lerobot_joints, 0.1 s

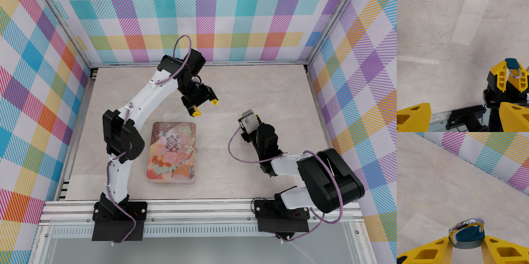R joints 22 82 14 49 10 -22, 343 -203 111, 93 17 -32, 30 -86 42, 24. L joints -35 124 126 -76 25 -59, 345 -27 201, -4 -49 -87, 36 -82 44, 59. Camera -121 -3 913, 45 1 -89, -1 -100 -1
{"right_j1.pos": 22.3, "right_j2.pos": 82.1, "right_j3.pos": 14.4, "right_j4.pos": 49.0, "right_j5.pos": 10.3, "right_j6.pos": -22.4, "right_grip.pos": 26, "left_j1.pos": -35.2, "left_j2.pos": 124.3, "left_j3.pos": 125.8, "left_j4.pos": -75.6, "left_j5.pos": 24.6, "left_j6.pos": -59.4, "left_grip.pos": 63}

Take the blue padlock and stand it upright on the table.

{"right_j1.pos": 16.1, "right_j2.pos": 81.4, "right_j3.pos": 11.5, "right_j4.pos": 50.4, "right_j5.pos": 6.1, "right_j6.pos": -17.6, "right_grip.pos": 0, "left_j1.pos": -35.2, "left_j2.pos": 123.3, "left_j3.pos": 125.5, "left_j4.pos": -75.1, "left_j5.pos": 25.1, "left_j6.pos": -59.4, "left_grip.pos": 64}
